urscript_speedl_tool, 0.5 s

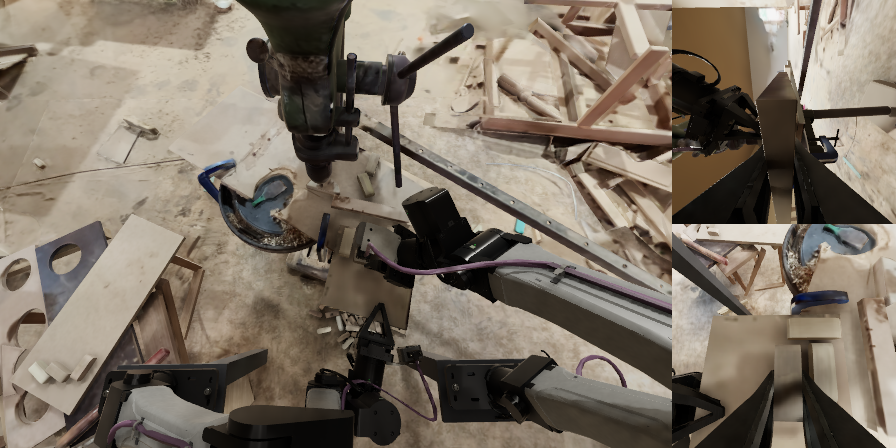R 77 546 125, -57 81 11, 24 4 97, 23. L 94 585 29, 24 4 97, -2 100 -4, 18. Camera 612, 1 94 35, 100 -1 0

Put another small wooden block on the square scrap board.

speedl(in_tool([-0.009, -0.004, 0.014, 0.01, -0.02, 0.00]), a=5) # right
rq_move(255) # right
speedl(in_tool([0.000, 0.000, 0.000, 0.00, 0.00, 0.00]), a=5) # left
rq_move(255) # left
